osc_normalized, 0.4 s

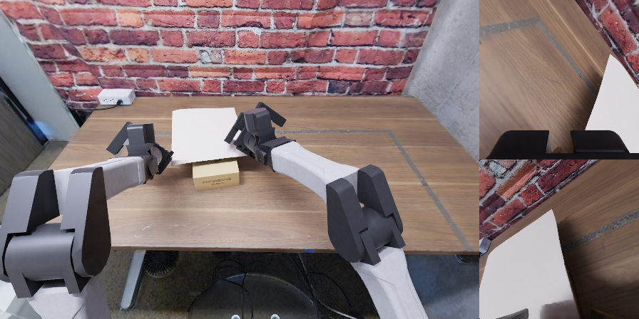R 614 66 79, 85 26 -45, -7 -80 -60, 74. L 557 286 65, 80 20 -56, 55 -62 56, 0. Camera 28 47 610, 70 1 -72, 1 -100 -1

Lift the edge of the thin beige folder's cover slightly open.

[0.000, 0.000, 0.003, -0.004, 0.006, 0.005, -1.00, -0.003, 0.001, -0.002, 0.007, 0.001, -0.003, 1.00]
